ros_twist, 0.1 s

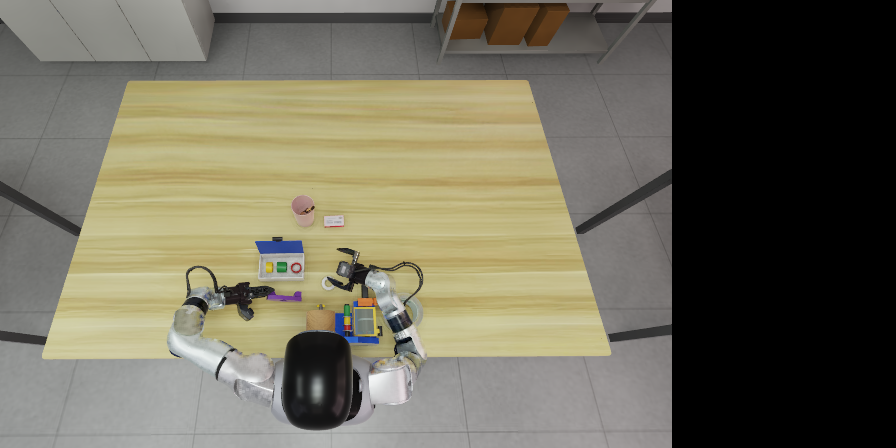R 320 -25 103, 45 75 -48, -89 32 -34, 84. L 242 166 91, 23 -87 -44, -1 -45 89, 12. Camera 14 -26 1101, 40 0 -92, 0 -100 0

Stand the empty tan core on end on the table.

right_twist: {linear: {x: -0.048, y: 0.004, z: 0.035}, angular: {x: -0.43, y: -0.16, z: 0.56}}
right_gripper: {position: 0.084}
left_twist: {linear: {x: -0.002, y: -0.011, z: -0.009}, angular: {x: -0.04, y: 0.00, z: -0.02}}
left_gripper: {position: 0.005}
